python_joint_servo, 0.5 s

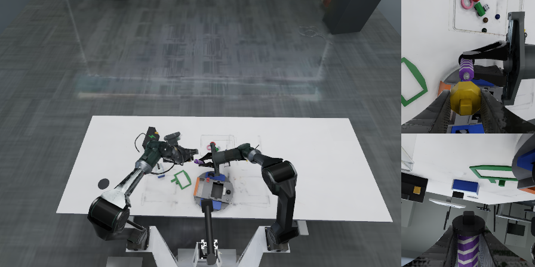R joints 22 116 -64 83 59 35, 319 24 108, -4 89 -45, -98 -13 -18, 19. L joints -25 84 -66 -23 53 -22, 293 84 209, 24 -42 -87, 4 -90 44, 28. Camera -110 8 1059, 53 2 -85, 1 -100 -2
right.servo_j([0.378, 2.031, -1.121, 1.454, 1.024, 0.613])
right.gripper.move(0.019)
left.servo_j([-0.433, 1.468, -1.157, -0.402, 0.917, -0.385])
left.gripper.move(0.028)

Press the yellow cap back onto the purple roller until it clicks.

right.gripper.move(0.000)
left.servo_j([-0.443, 1.487, -1.144, -0.419, 0.896, -0.384])
left.gripper.move(0.000)
